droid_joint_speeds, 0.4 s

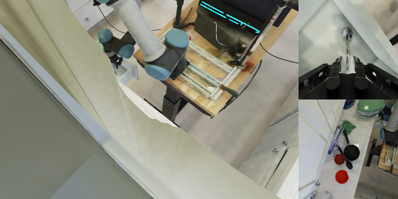R joints -261 -54 145 -181 -90 49, 186 -315 -101, 0 0 -100, -76 65 0, 28. Camera 603 352 1027, -32 -28 -91, -66 75 0

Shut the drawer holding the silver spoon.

[-0.37, -0.76, 0.14, 0.62, 0.04, 0.69, 0.67]
